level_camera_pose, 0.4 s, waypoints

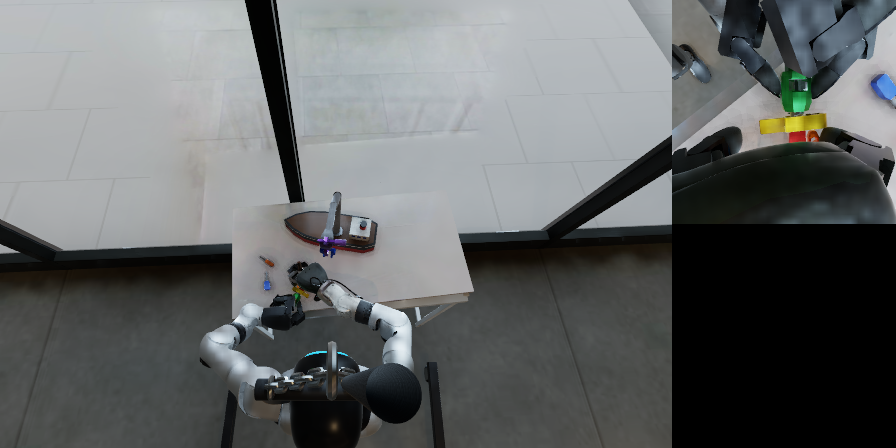R -86 1052 258, -28 94 -21, -83 -13 54, 66, tips -31 44 134, -31 117 133, -57 44 58. L -117 1055 227, 39 59 71, 86 5 -51, 24, tips 23 62 121, 23 89 125, 50 34 46. Camera 1100, 1 91 42, 100 -1 0
R478763315472594479417487554066t500500500i500500500m500500500 L471764307539559571586505449024t500500500i500500500m500500500

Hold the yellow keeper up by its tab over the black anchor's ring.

R476765316473594479416488552070 L470764307537559572587505451000i500501500
